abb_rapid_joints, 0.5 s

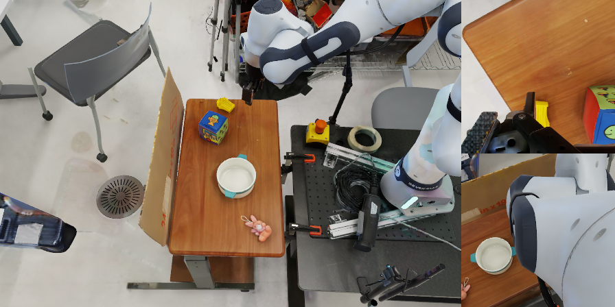R joints -12 7 -11 -130 1 140 -2, 501 -217 176, 6 -2 -100, 37 93 0, 73. Camera 501 565 1081, 5 -52 -85, -100 -9 -1
MoveAbsJ [-12.1,6.7,-11.4,-130.1,1.2,140.1,-2.1], vmax, fine, tool0;
g_MoveTo 73.1;

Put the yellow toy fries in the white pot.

MoveAbsJ [-17.5,34.6,-10.4,-102.2,7.1,136.2,-6.9], vmax, fine, tool0;
